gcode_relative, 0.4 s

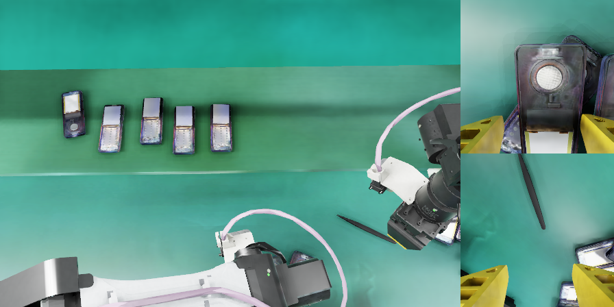R 206 -303 121, -1 -1 -100, 71 -71 0, 50. L 111 -22 35, 18 6 -98, 21 -98 -2, 57. Camera 13 0 763, 45 -1 -89, -2 -100 0

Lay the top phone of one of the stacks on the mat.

T1 G91 G1 X0.0 Y0.0 Z0.0 A0.0 B0.0 C0.0 S49.7
T2 G91 G1 X0.3 Y-0.2 Z-3.0 A0.0 B0.0 C0.0 S56.5
